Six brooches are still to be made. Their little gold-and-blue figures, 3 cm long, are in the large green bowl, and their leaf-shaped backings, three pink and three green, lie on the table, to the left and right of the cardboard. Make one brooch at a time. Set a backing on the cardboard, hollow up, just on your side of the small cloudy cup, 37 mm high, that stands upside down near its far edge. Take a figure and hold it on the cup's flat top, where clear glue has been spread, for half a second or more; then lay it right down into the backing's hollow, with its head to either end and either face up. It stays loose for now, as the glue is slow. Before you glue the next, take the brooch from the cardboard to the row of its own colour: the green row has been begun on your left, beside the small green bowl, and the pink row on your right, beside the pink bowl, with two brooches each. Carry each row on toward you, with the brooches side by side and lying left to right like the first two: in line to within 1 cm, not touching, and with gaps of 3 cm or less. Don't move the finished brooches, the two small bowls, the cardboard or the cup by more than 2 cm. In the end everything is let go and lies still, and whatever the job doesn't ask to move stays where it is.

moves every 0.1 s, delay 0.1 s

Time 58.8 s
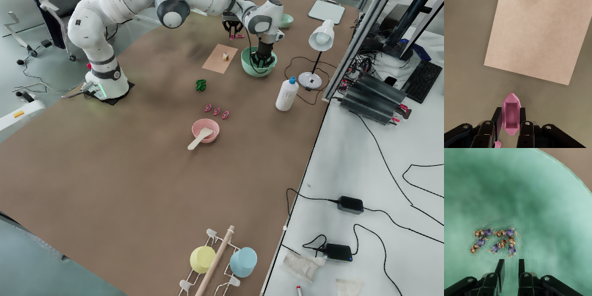C555 R565709537499600499597500475021e454609503 L529707614501600499401502513025e512554690

R502514502 L490506478501527502490
R504514502 L488506476501526502490
R506513502 L482506468501518502490
R507512502 L477506462501511502490
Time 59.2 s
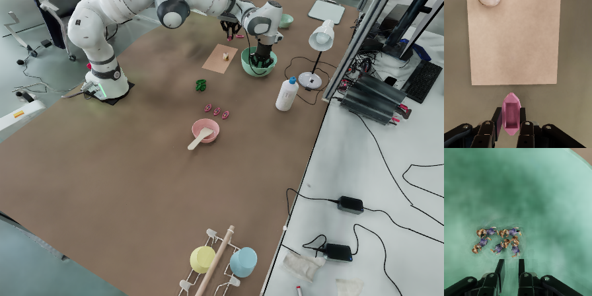C555 R564711536498600499597502476021e454609503 L526707610502600499407502537025e512555689

R507511502 L472507456501507502490
R508510503 L470507452502504502490
R508509503 L470508449502502502490
R508508503 L471508448
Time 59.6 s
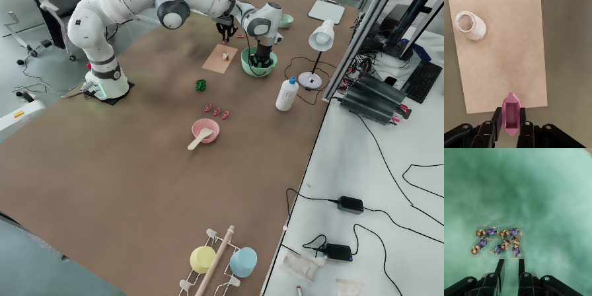C555 R564712536498600499597502475021e455610503 L518707601502600499410502544025e512558684

R508507504 L473508447
R509507506 L477509450
R508507506 L480509455
R507505506 L484509462
